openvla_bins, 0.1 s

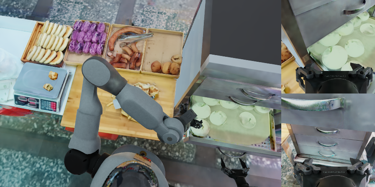R 517 372 1023, 3 -57 82, 100 2 -2, 102. L 285 97 927, 57 -16 81, 59 76 -27, 101. Camera 1254, 0 -34 -94

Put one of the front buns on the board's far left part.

128 128 128 128 128 128 255 132 128 128 129 126 124 254
